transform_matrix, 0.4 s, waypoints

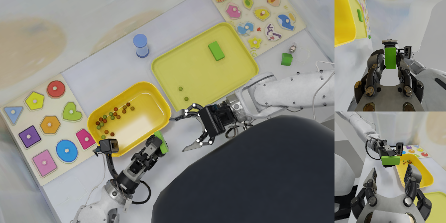R 263 -54 168, 17 97 -16, 98 -18 0, 80. L 275 -4 159, 31 -94 16, 3 18 98, 30. Camera 191 24 1025, 16 -10 -98, -55 -84 0
right matrix: 0.027 0.984 0.173 0.263 0.153 -0.176 0.972 -0.054 0.988 0.000 -0.155 0.168; gripper: 0.080
left matrix: 0.951 0.027 0.308 0.275 0.299 0.178 -0.938 -0.004 -0.081 0.984 0.161 0.159; gripper: 0.030

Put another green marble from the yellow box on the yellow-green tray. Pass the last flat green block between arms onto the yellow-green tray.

right matrix: 0.030 0.984 0.174 0.267 0.109 -0.176 0.978 -0.016 0.994 -0.010 -0.113 0.161
left matrix: 0.952 0.029 0.306 0.275 0.296 0.178 -0.938 -0.004 -0.081 0.984 0.161 0.159; gripper: 0.018
